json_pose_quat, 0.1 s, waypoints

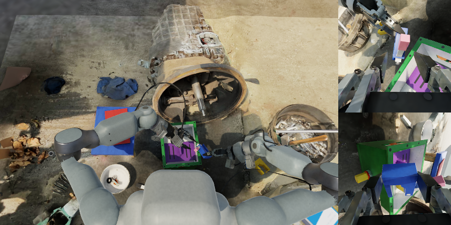R 324 -164 223, 0 79 -62, -13 61 78, 52. L 363 -84 277, -26 -75 -61, -63 61 -49, 45. Camera 7 17 1583, 38 1 -93, 2 -100 -1
{"right": {"position": [0.324, -0.164, 0.223], "rotation": [0.028, -0.060, 0.898, 0.436], "gripper": 0.052}, "left": {"position": [0.363, -0.084, 0.277], "rotation": [0.257, 0.257, -0.860, 0.359], "gripper": 0.045}}

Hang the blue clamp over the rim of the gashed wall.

{"right": {"position": [0.333, -0.155, 0.228], "rotation": [0.025, -0.090, 0.882, 0.462], "gripper": 0.011}, "left": {"position": [0.364, -0.084, 0.278], "rotation": [0.256, 0.256, -0.860, 0.359]}}
